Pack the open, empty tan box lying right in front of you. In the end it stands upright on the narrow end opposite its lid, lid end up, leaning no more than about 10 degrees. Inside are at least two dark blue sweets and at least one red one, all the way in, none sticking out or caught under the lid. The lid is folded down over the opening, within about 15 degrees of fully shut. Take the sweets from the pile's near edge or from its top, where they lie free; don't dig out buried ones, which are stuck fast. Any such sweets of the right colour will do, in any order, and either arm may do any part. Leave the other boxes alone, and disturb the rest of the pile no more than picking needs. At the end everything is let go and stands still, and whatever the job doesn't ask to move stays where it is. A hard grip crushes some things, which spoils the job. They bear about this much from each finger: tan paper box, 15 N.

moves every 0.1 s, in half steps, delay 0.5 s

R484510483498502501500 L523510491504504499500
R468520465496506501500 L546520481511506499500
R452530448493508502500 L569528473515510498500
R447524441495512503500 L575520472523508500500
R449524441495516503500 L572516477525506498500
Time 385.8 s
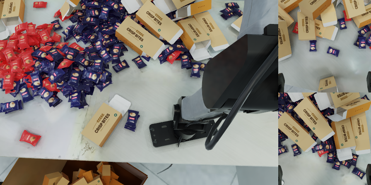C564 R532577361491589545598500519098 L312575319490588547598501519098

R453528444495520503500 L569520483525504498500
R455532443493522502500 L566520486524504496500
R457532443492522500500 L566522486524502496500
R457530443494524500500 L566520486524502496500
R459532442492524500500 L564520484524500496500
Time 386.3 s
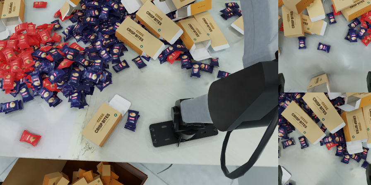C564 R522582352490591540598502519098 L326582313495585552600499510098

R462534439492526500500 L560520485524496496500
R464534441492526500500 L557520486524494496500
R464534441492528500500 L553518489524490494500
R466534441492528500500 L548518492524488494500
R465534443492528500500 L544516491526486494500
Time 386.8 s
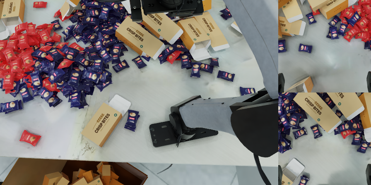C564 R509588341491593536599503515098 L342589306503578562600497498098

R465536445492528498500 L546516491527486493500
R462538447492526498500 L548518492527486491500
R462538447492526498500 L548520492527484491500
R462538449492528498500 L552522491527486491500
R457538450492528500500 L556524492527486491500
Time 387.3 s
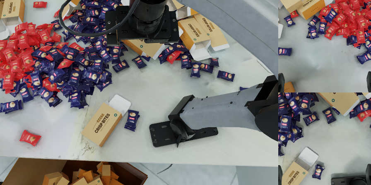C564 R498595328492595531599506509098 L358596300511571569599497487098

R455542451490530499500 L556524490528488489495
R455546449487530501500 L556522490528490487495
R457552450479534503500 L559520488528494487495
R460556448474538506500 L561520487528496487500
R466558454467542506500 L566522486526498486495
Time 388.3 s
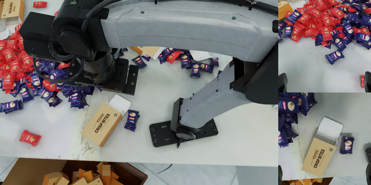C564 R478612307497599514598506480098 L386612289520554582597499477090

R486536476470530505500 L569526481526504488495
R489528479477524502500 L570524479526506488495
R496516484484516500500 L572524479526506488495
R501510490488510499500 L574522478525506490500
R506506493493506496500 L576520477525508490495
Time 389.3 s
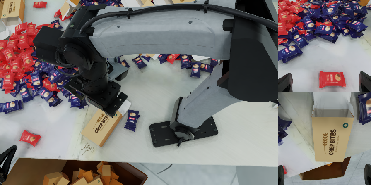C564 R472624301489598486585502448094 L414631278532534589594501466078

R509502498 L534500488515502498500
R507500498 L527498491515500500500
R506500500 L522496493513500499495
R504500499 L520496493513500499495
L516496494513500499500
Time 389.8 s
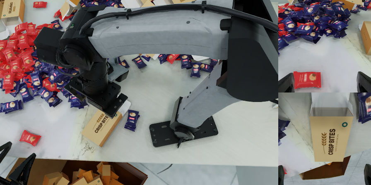C564 R472625300490598484585500447094 L424635275538526589592499461075

L516500494512498501500
L516500494512498501500
L512498495510498501500
L505496497508498502500
L502494499508498502500
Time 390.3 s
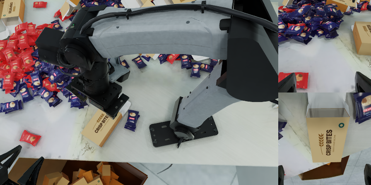C564 R473625300491598484584499446094 L428637273540522589591499459070

L500494500508498502500
L500494500508498502500
L498496501507496504500
L496500501505496503500
hold
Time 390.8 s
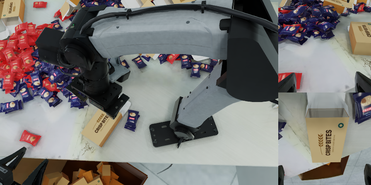C564 R473625300491598484584499446094 L431637272541520589591499458070

hold
hold
hold
hold
hold
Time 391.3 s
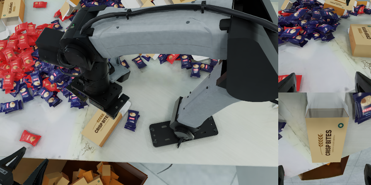C564 R473625300491598484584499446094 L431637272540518590591501459070

hold
R498522493
R497546487502500501500
R493568480
R483574479505502505500
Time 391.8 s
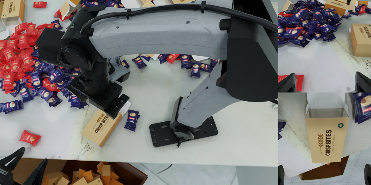C564 R473625300491598484584499446094 L430637273539518590592502460070

R473570483504502507495
R468568489506504510495
R466558495506502510495
R468550498506502510500
R474542497504500507500
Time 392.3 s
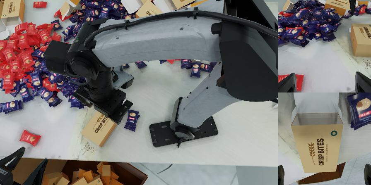C564 R476635297494598483584495447094 L430637273539518590592502460070

R487542493
R483520495501500504495
R480506497502500507495
R485502496501500504495
R489502495501500502495
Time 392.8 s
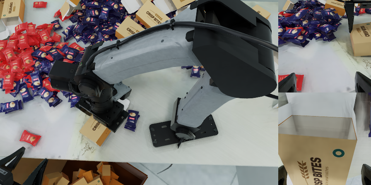C564 R474646295492598485584498445087 L430637273539518590592502460070

R491502496501498502495
R491502496501498502495
R492502498501498502495
R496502499500500500495
R498502501500500500495
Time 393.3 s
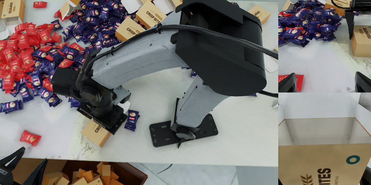C564 R473648295491598485583499445079 L430637273539518590592502460070

R498500499500500500495
R498500501500500500495
R498498501500500500495
R498498501500500500495
R500498500500500500495
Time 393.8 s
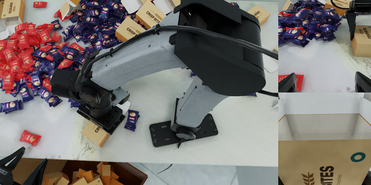C564 R472648295491598485584499446071 L430637273539518590592502460070

R499498502500500500495
R497472497508494502508
R495446495513490505500
R491422494521482507500
R491408496527480509500
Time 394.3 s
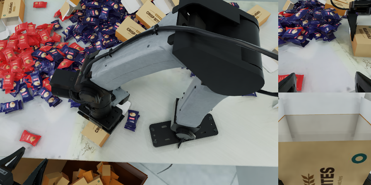C564 R472648295491598485584499446066 L430637273539518590592502460070

R492426500535476509500
R497450505540474506500
R497472512544470505500
R487480517546470508500
R476478521546468514500
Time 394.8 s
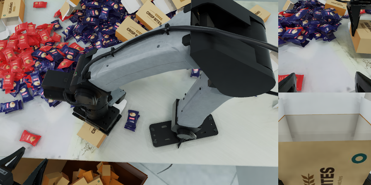C564 R469639292487599491588507453066 L430637273539518590592502460070

R470478521547466516500
R465478522549466519500
R464480520548466521500
R463482521548466521500
R466484520549466519500
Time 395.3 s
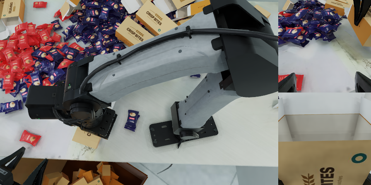C564 R468635291485598510595517473066 L430637273539518590592501460070

R464480520549466519500
R462478519548464521500
R462478519548464521500
R462478519548466521500
R459472514548466523500
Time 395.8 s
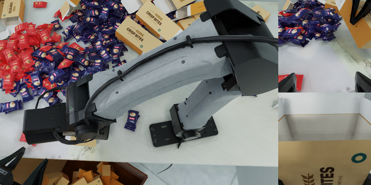C564 R463634292472592529596528501066 L430637272539518590592501460070

R455468513547464525500
R455466513547464525500
R454464511547464525500
R452460508547466527500
R451458506546466529500
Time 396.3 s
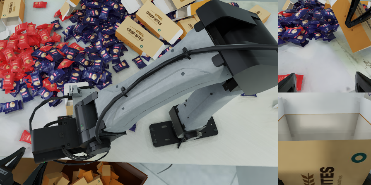C564 R458634292458580543590530531066 L430637272539518590592501460070

R451456506546466529500
R451454504546464529500
R452452502544466530500
R452452500544466530500
R452452500542468530500
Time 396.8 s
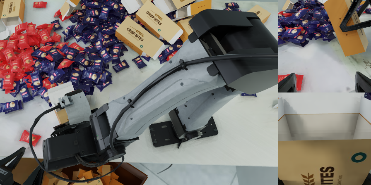C564 R453634293442565549577524559066 L430637272539518590592501460070

R456454501539472527500
R463452501528478526500
R465452501524480525500
R465454499524478525500
R471462499519480522500
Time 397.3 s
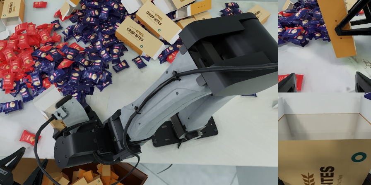C564 R448633293426548547558512580066 L430637272539518590592501460070

R476464498515482521500
R478460496513484522500
R482462497508488519500
R488468499504492516500
R491468502500496515500
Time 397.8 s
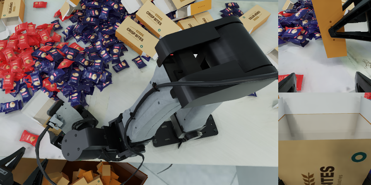C564 R443632293417536543546500589066 L430637272539518590592501460070

R493472502500498515500
R495476503498500514500
R495476503498500514500
R497482503497500510500
R497486503498500508500
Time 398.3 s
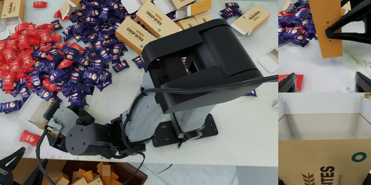C564 R441630293413531539540496591066 L430637272539518590592501460070

R498492501
R498494499
hold
hold
hold
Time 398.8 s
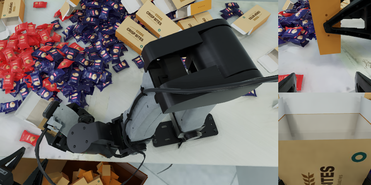C564 R441628293412527539540498591067 L430637272539518590592501460070

hold
R502516499502500501500
R504530499503500505500
R504546499505502505500
R504544499504502509500
R498522499502502515500
R496508499499502518500
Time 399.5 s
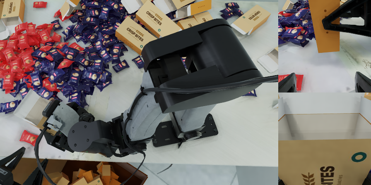C564 R440627293411525539540500592067 L430637272539518590592501460070

R495502497500502516500
R497506497499502510500
R499504496
R499504496
R499504496
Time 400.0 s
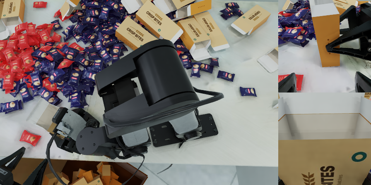C564 R441639294412525540540497591067 L430637272539518590592501460070

R499504496
R499504496502500499514
R501504496502500499508
R501502496
hold
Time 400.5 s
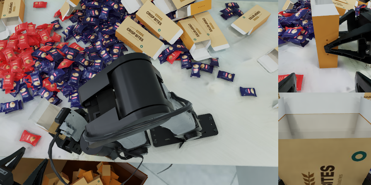C564 R441639294411521540541500591067 L430637272539518590592501460070

hold
hold
hold
R521492491500500500511
R544484481500500500511
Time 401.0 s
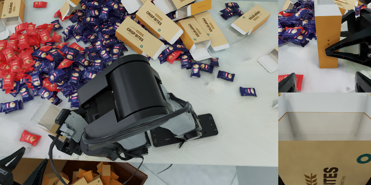C564 R441639293411521540540498591075 L430637272539518590592501460070

R565476473498502499508
R573464475496506501500
R562472491490514497500
R554492508490520491500
R544512522489524485500
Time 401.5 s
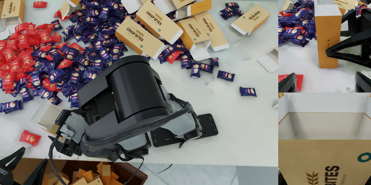C564 R444640291411522539540497592085 L431637272539518590592501460070

R541528525491522479500
R537528524491522479500
R532522519489522480500
R532518519489522480496
R536518520489522480500
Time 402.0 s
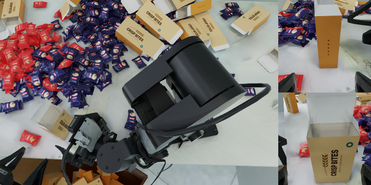C564 R453630286411520541542505590087 L431637272539518590592501460070

R540520523489522479500
R541520523487524478500
R543516524487526478500
R547514525485526479500
R553512526485528479495
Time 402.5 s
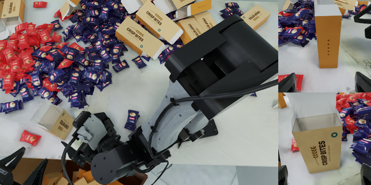C564 R457631287417530548552510585083 L431637272539518590592501460070

R556510529483530477495
R561508526479534476495
R565508527474536473500
R573508527471538470495
R581510531469540469500
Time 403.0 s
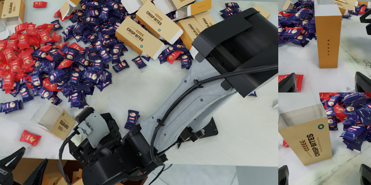C564 R461632289427542553563514576081 L431637272539518590592501460070

R585508532469542467495
R586506535469544467500
R585504532467544467500
R586500528467544467500
R588500527468544465495
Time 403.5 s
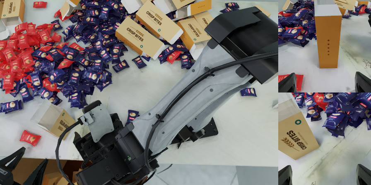C564 R467631290442559557578518560073 L431637272539518590592501460070

R589498523468542465495
R587498523468540465495
R582496519471536468500
R575496515477530471500
R568496509480526474500
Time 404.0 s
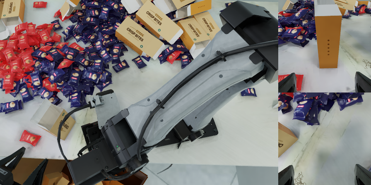C564 R476631293464577553592518535069 L431637272539518590592501460070

R562494510481522477500
R558492509483522479500
R556490508485520479500
R550490507490514481500
R548490506490514483500
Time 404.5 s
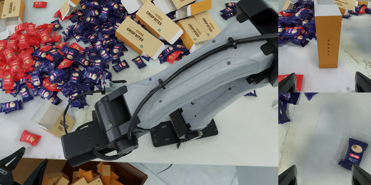C564 R485631296484588544598510514064 L431637272539518590592501460070

R547490508490514483500
R546490508491514485500
R540490506495510486500
R536490503497506487500
R534490505499506487500
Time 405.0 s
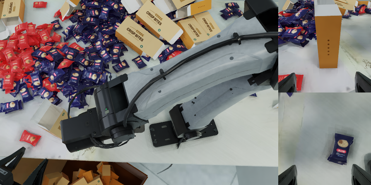C564 R488631296493592537600506505064 L431637272539518590592501460070

R533490507499506489500
R533490507499506489500
R531492506499504489500
R526494505501504490500
R517496505502502492500
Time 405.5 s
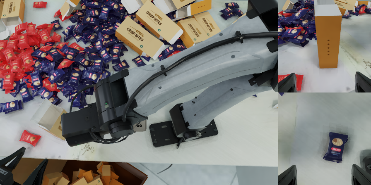C564 R490631296496594535600504501064 L431637272539518590592501460070

R512498503
R506500502
hold
hold
hold
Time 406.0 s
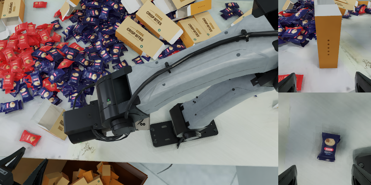C564 R493630297500594534600500499064 L431637272539518590592501460070

hold
L511504515
L519508530502500499500
R500522508500510500495 L530514545
R502542517500520500495 L534518560503502497500
R504562526500524500495 L537514563501504496495
R506574526500526500495 L541510564501506496495
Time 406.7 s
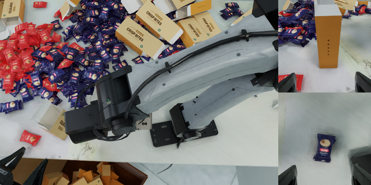C564 R494630297502594534600499498064 L431637272540518590591501460070

R498568522499518504495 L539502556501506496495
R492562516498510506500 L539496547502506494495
R489550512498504506500 L535494534502506494495
R489540510 L526496525501506496495
R490526506499496504495 L517496515501506498495
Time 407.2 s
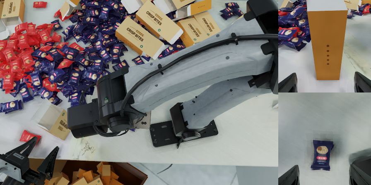C564 R496637301507594535599497487056 L436642284538517591592502461066

R493516502499496502495 L510496509499504498495
R498512501500496500495 L509496504499504498495
R502510501501496498495 L507498504499504498495
R504510501501496498495 L505496505501502498495
R506510502501496498495 L505496505501502498495
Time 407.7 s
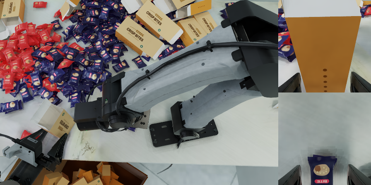C564 R496645303507594534598499481052 L440642291539516591592501461057

R504508501501498498495 L503496505501500498495
R502506501501498498495 L503498503501500498495
R499502502500498500495 L502500501500500500495
R499500502500500500495 L502500501500500500495
R501500502500500500495 L500502500500500500495
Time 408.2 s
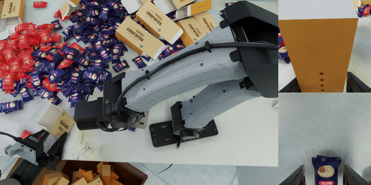C564 R495646303506594534598500482043 L441642291540516590591500459048

R500498500500502500495 L500502500500500500495
R500498500500500500495 L500502500500500500495
R500498500500500500495 L498502499500500500495
R500498500500500500495 L498502499500500500495
R500500500500500500495 L498502499500500500508
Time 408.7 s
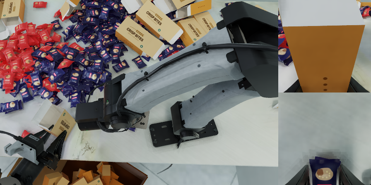C564 R495646303506594534599499483034 L442641291540516590591500459040

R500498500500500500495
R500498500500500500495
R500472500500500500508 L504480501499498498500
R500446500 L508458502497498495500
R493428504505490503500 L527456507493490486500
